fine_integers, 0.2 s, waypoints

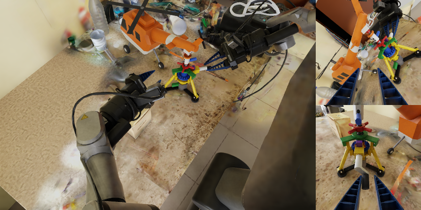R 284 -343 100, 61 61 -50, 73 -68 5, 25. L 394 -113 192, 0 -98 -17, -71 13 -70, 36. Camera 156 215 733, 27 -40 -88, -82 -57 0
28438,-34278,10012,-22370,-10080,-13233,2511,39416,-11343,19169,7951,-19300,16183,3646

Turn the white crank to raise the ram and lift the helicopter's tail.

28367,-34490,9880,-22411,-10082,-13217,2702,39420,-11344,19181,7960,-19303,16196,3678
